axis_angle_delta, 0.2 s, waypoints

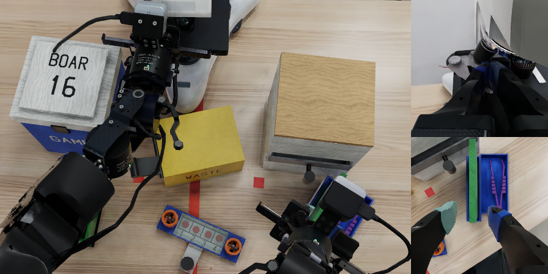R 196 -187 159, 50 -31 -81, -53 -85 0, 33. L 518 55 214, 99 -13 -11, -13 -99 0, 0. Camera 58 -25 903, 33 1 -94, 4 -100 0

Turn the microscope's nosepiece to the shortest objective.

right position: -0.1 0.0 -0.2; rotation: 0.37 0.31 -0.87 0.2; gripper: 3.4
left position: 0.1 0.0 0.2; rotation: 0.10 -0.91 -0.40 0.5
